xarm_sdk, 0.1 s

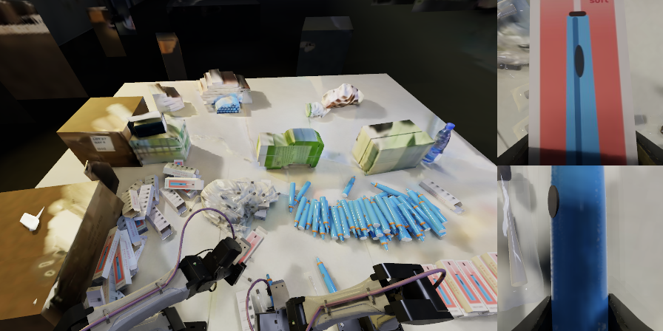R 41 -26 35, 29 10 -95, 19 -98 -5, 28. L 185 106 118, 43 -36 -83, -67 -74 -3, 49. Camera -98 61 882, 70 -2 -71, -5 -100 -2
right.set_servo_cartesian([40.7, -26.1, 34.5, -177.2, -17.5, 10.1])
right.set_gripper_position(267)
left.set_servo_cartesian([185.2, 105.7, 118.1, -177.7, -34.2, -43.6])
left.set_gripper_position(464)

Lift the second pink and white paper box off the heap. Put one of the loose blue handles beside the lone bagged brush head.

right.set_servo_cartesian([43.2, -38.2, 15.9, -180.1, -17.9, 11.0])
right.set_gripper_position(227)
left.set_servo_cartesian([178.6, 90.5, 109.2, -179.7, -34.2, -48.3])
left.set_gripper_position(418)
